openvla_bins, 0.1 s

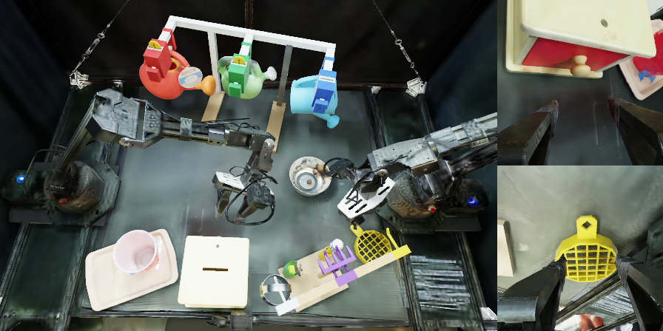R 295 138 789, 13 62 77, 82 -50 27, 43. L -53 132 772, -42 87 26, -85 -28 -45, 45. Camera 840, 2 -45 -89

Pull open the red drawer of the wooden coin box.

128 128 128 128 128 128 183 128 129 128 128 128 128 183
